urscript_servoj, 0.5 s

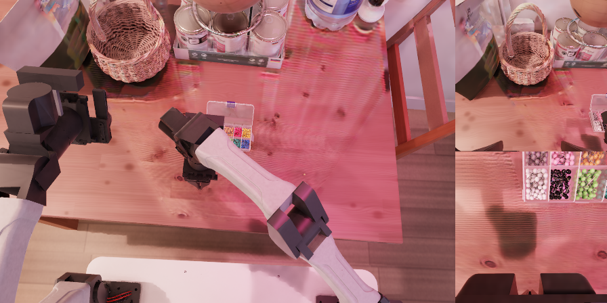R joints 50 147 135 -78 -1 52, 269 85 37, -1 2 -100, -3 -100 -2, 2. L joints -1 71 72 -39 0 0, 343 296 257, 78 -2 -62, -2 -100 0, 74. Camera 72 13 933, 31 1 -95, 6 -100 1
servoj([0.8798, 2.5691, 2.3632, -1.3540, -0.0243, 0.9123]) # right
rq_move(249) # right
servoj([-0.0170, 1.2467, 1.2553, -0.6822, 0.0072, 0.0055]) # left
rq_move(0) # left

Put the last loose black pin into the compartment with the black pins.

servoj([0.6728, 2.5673, 2.5214, -1.4079, -0.2103, 1.0263]) # right
rq_move(255) # right
